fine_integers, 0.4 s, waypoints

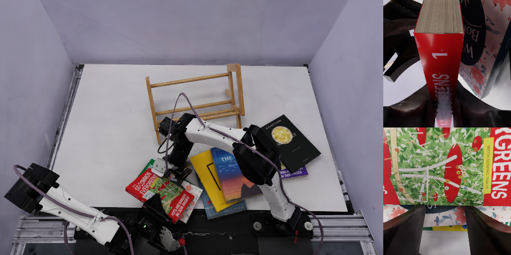R 155 77 61, -62 39 -68, 54 84 -1, 52. L 72 120 100, 73 -46 -51, -42 29 -86, 16. Camera -157 14 953, 51 -1 -86, -1 -100 0
15463,7672,6090,-6606,-22420,-2721,5229,7183,11961,9990,-11314,20903,-11729,1584

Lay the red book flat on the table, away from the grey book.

16148,7119,10549,-6385,-22352,-2750,5164,6435,12353,14348,-11375,20706,-11927,0
